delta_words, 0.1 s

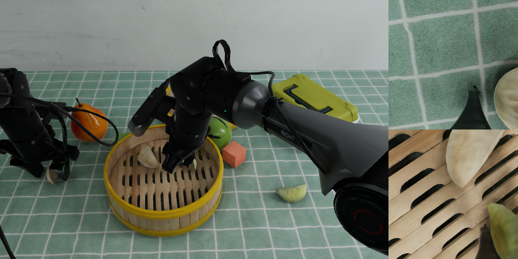R -17 455 435, -12 94 31, 46 -23 86, 38. L -278 497 424, 2 99 12, 99 0 -12, 48. Camera 510, 0 67 74, 100 -1 0

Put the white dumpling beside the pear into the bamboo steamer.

R right 21 up 57 near 7 tipaway 2 ccw 5 tipleft 1 open 1 L right 1 down 5 away 2 tipaway 1 cw 1 close 37
